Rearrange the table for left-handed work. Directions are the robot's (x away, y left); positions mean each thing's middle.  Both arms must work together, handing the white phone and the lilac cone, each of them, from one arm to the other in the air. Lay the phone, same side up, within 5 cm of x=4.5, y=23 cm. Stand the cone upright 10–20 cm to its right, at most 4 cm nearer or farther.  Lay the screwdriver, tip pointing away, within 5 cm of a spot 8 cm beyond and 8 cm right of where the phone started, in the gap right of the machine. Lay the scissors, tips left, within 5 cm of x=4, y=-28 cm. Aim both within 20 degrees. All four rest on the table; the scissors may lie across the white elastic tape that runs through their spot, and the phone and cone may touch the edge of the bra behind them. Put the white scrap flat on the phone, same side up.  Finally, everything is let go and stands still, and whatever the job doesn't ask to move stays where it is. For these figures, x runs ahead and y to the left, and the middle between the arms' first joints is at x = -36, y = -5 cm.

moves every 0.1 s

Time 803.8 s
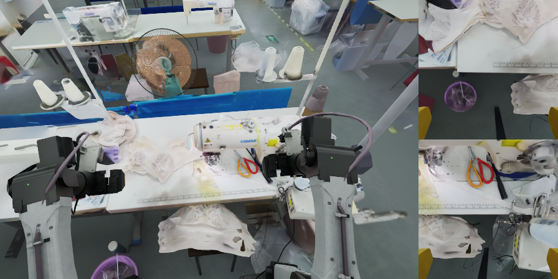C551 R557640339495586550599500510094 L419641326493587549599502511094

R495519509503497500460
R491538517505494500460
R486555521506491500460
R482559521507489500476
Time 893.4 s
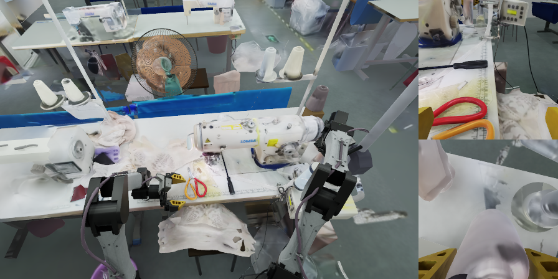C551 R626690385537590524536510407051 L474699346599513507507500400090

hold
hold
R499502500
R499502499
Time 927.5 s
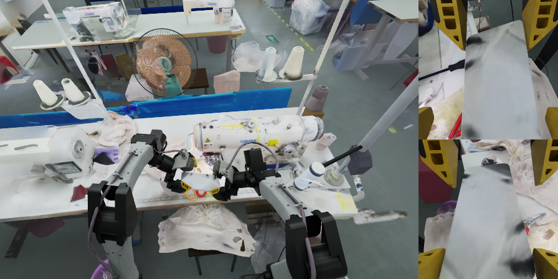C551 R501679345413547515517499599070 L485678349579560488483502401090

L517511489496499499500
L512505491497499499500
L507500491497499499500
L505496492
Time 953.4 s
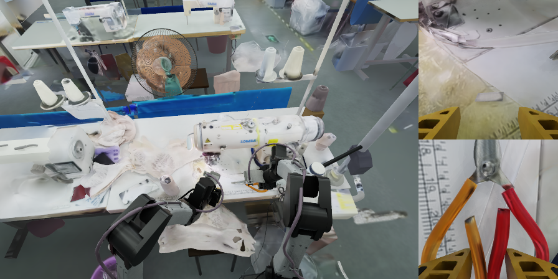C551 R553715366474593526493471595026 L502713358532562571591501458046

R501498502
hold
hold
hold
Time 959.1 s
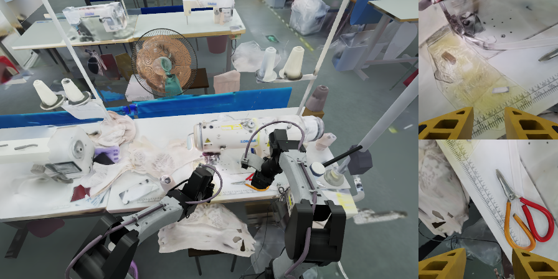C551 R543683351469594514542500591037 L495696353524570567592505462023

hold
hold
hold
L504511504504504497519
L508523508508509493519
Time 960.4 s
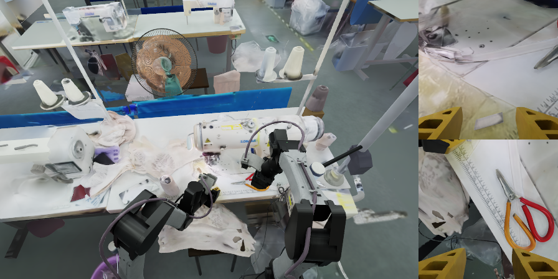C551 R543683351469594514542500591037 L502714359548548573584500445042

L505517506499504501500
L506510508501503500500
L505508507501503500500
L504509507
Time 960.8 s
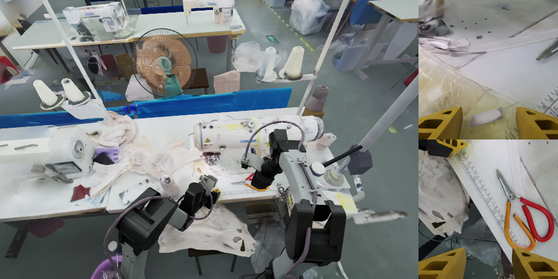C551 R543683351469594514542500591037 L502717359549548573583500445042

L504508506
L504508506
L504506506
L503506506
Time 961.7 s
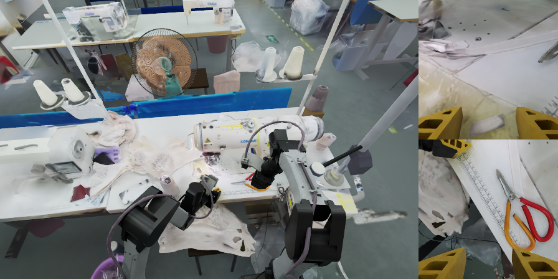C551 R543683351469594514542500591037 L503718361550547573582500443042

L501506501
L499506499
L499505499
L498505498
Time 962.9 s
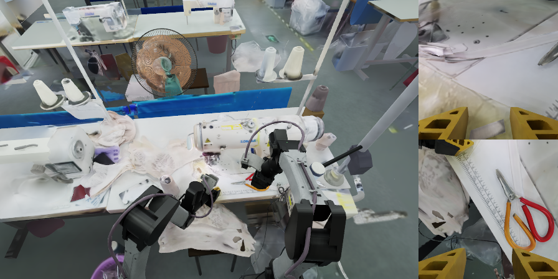C551 R543683351469594514542500591037 L504718362551546572582500442029

L498505498498500501491
L498504498
L499503498
L499503499
L499503499
L499503499
L499503499
L499503499
L499503499
L499503499
L499503499
L499503499
L499503499
L499503499
L499503499
L499503499499500500495
L499503499499500500495
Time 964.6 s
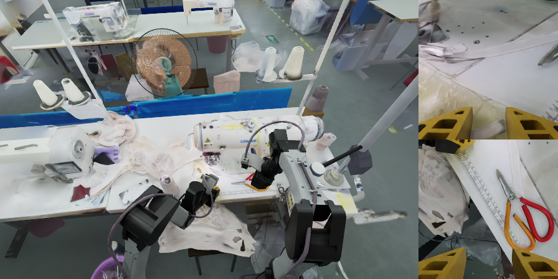C551 R543683351469594514542500591037 L504718362551546572582500442025

L498503499499500500495
L498503499499500500507
L499503498
L499503499
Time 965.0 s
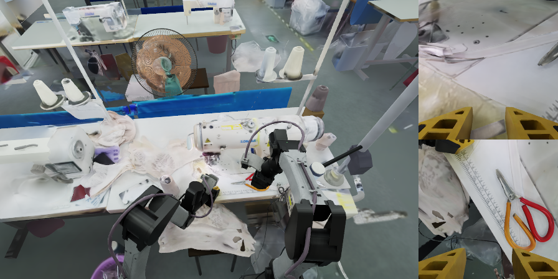C551 R543683351469594514542500591037 L504718362551546572582500442025

L499503499
L499503499
L499503499
L499503498
L499503499
L499503498
L499503499
L499503499
L499503499
L499500499
L499497499
L499494499
L499491499
L499487499
L499484499
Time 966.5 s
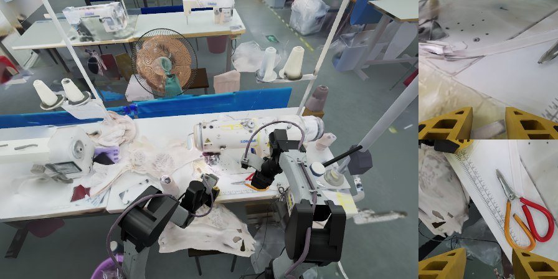C551 R543683351469594514542500591037 L503718361551549571582500442025

L500484500
L500484501503500498500
L501484501503500498500
L501485501503500498500
L501485501503500498500
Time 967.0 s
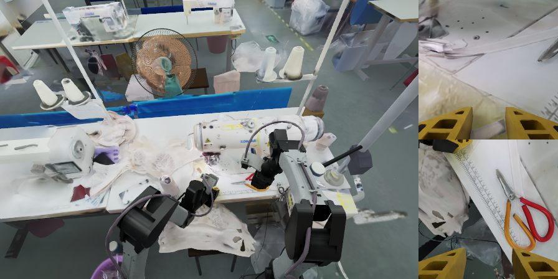C551 R543683351469594514542500591037 L503718361550550571582500442025

L500485501503499498500
L500486501503500498500
L501486502503500498500
L502486504503500498500
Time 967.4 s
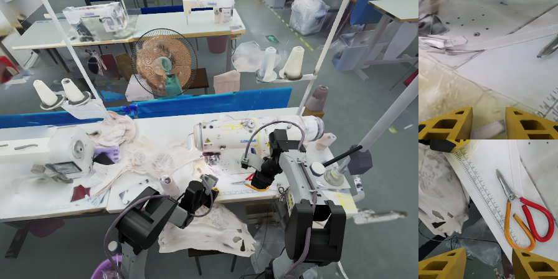C551 R543683351469594514542500591037 L503718360550551570582500442025

L503487505503500498500
L503488505503500498500
L503490504503500498500
L502492504
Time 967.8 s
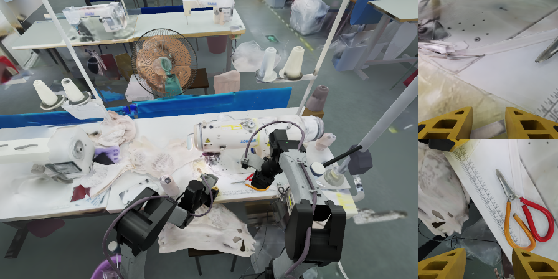C551 R543683351469594514542500591037 L503716360550550571582500442025

L502494503
L502495503
L502496502
L502497502
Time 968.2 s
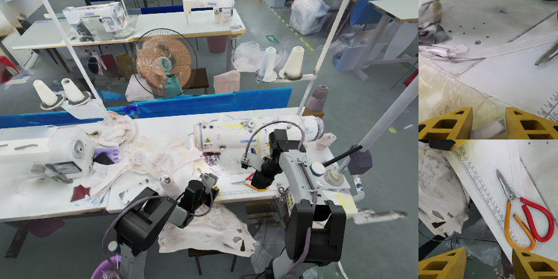C551 R543683351469594514542500591037 L503715361550549571582500442025

L502497502
L501498502
L501498501
L501498501
L501498501
L501499501
L501499501
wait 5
L498486500
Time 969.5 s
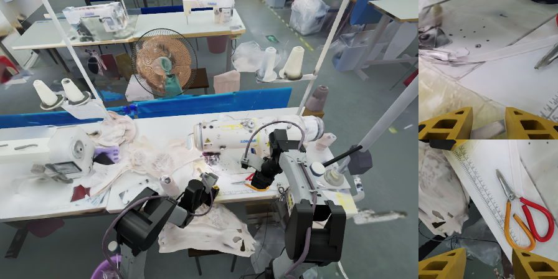C551 R543683351469594514542500591037 L503715361551548571582500442025

L495471499
L486451498500498501500
L478439498501497501500
L468439496502495501500
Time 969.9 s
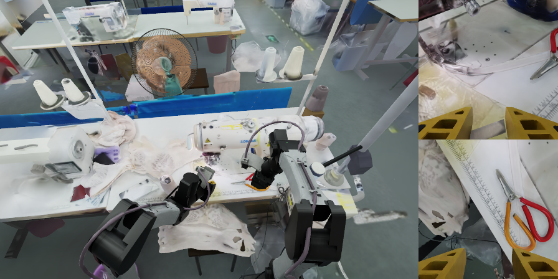C551 R543683351469594514542500591037 L498699360548550572583500445025

L461443496502495501500
L455456494501495502500
L452465494500496503500
L447474494500497502500
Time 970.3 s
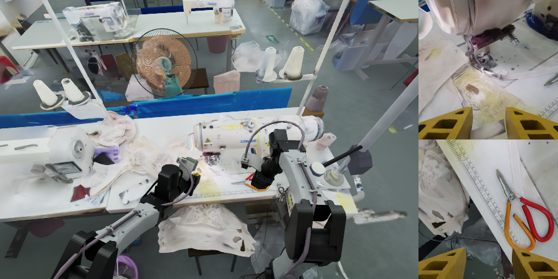C551 R543683351469594514542500591037 L481681358541549577588500453025

L443480494500498502500
L440489494500498501500
L440498493499500501500
L440511492498501501500
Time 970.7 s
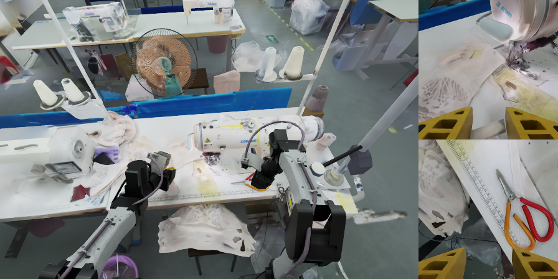C551 R543683351469594514542500591037 L457673359534546582592502461025

L441521491496502500500
L446533490496503500500
L450543490495503499500
L456558492495503499500
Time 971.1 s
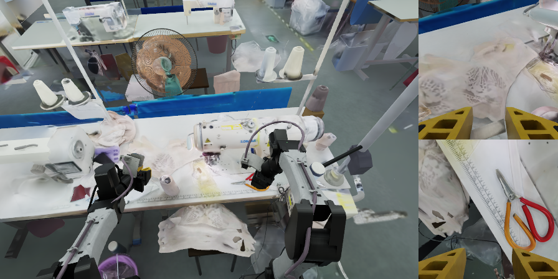C551 R543683351469594514542500591037 L434676360529543585594503467025

L460567493494503498500
L469576493494503498500
L476581493494503497500
L489580491493504497500
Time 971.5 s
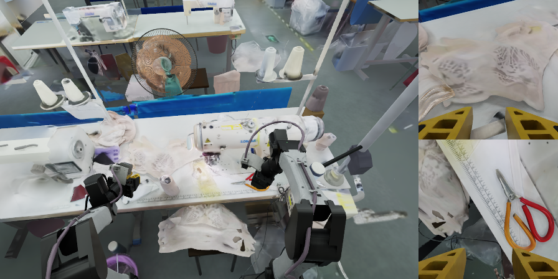C551 R543683351469594514542500591037 L420693362526542587595504469025

L498575489492504496500
L506553488493504497500
L508535487493503497500
L508522488495503497500
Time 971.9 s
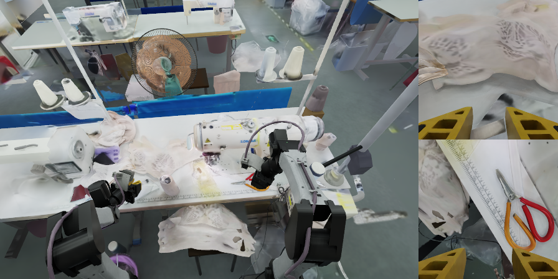C551 R543683351469594514542500591037 L419704362528544585595503467025

L507520489495502498500
L506520489495502497500
L506521489494502497500
L505518490495501498500
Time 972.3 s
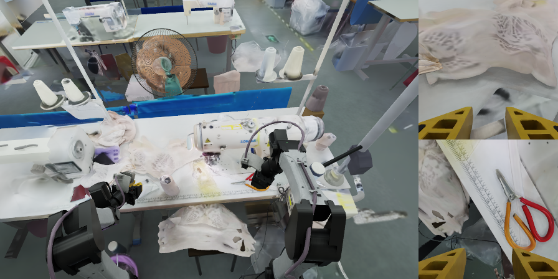C551 R543683351469594514542500591037 L419707360530545584594501466025

L504511493497501499500
L502506496
L501502499
hold
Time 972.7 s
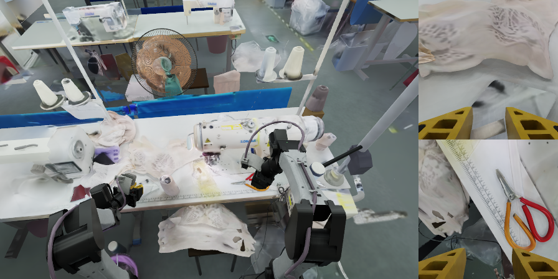C551 R543683351469594514542500591037 L420709359531546583594500466025

hold
L500506500
L499511500
L499513500
L499511499
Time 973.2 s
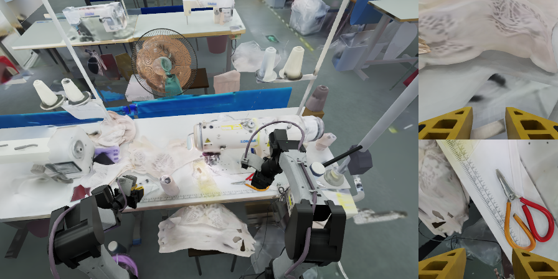C551 R543683351469594514542500591037 L420713359531547583594499466025

L500509500
L500507500
L500504501
hold
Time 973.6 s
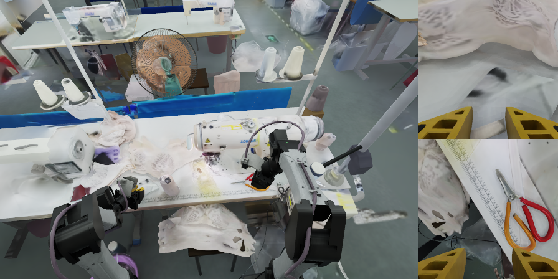C551 R543683351469594514542500591037 L420715359531547583594499465025

hold
hold
L499500501500500500518
L499500501500500500518
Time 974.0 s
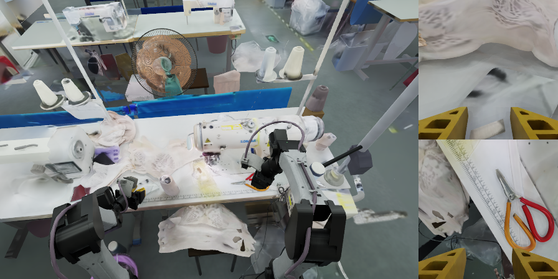C551 R543683351469594514542500591037 L420715359531547583594499465037

L499490499500499500509
L499479498499499501500
L499464490491499504500
L496450485486500509500
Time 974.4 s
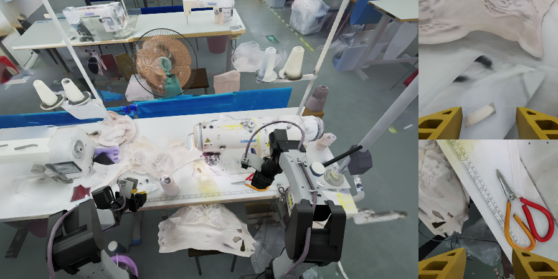C551 R543683351469594514542500591037 L423713352534558574593488466042

L491437486486500516500
L486430491488502521500
L484437491488502521500
L486446492488502520500
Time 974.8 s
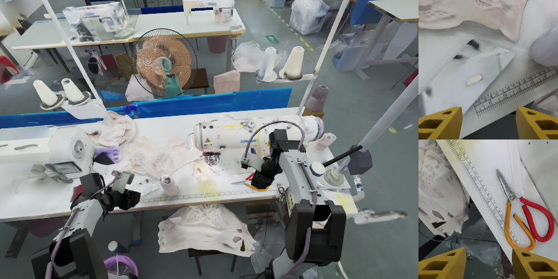C551 R543683351469594514542500591037 L422697344529578555594488467042

L488462499495501517500
L490474505502501513500
L493483505503500509500
L496485504503500506500
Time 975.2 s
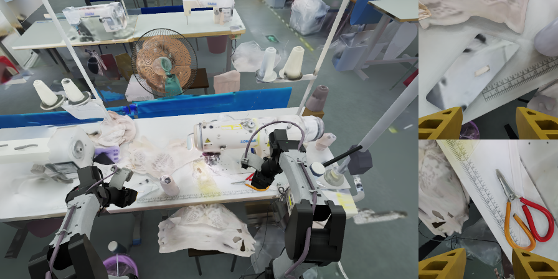C551 R543683351469594514542500591037 L419693343523583551594494467042

L497484505503501505500
L498483506504501505500
L498485506504501504500
L499490503503500503500
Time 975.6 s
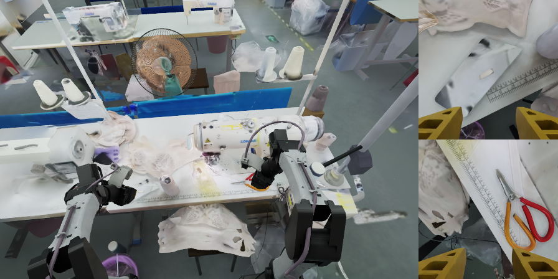C551 R543683351469594514542500591037 L419690344520582553594499466042

L499495502
L500499500
hold
hold
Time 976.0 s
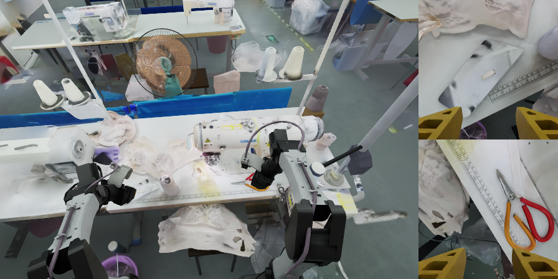C551 R543683351469594514542500591037 L419689344519582554594500466042

hold
hold
hold
hold
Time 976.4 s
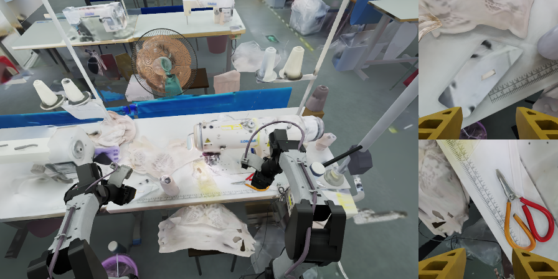C551 R543683351469594514542500591037 L419689344519582554594500466042

hold
hold
hold
hold
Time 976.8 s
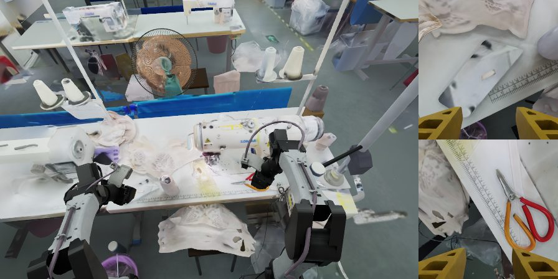C551 R543683351469594514542500591037 L419689344519582554594500466042

hold
hold
hold
hold
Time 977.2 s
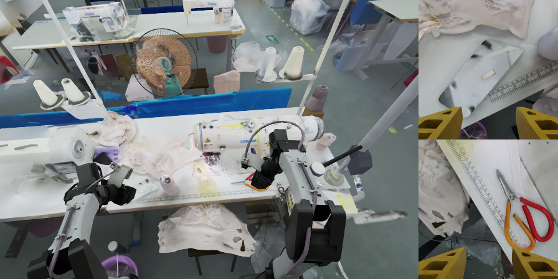C551 R543683351469594514542500591037 L419689344519582554594500466042

done
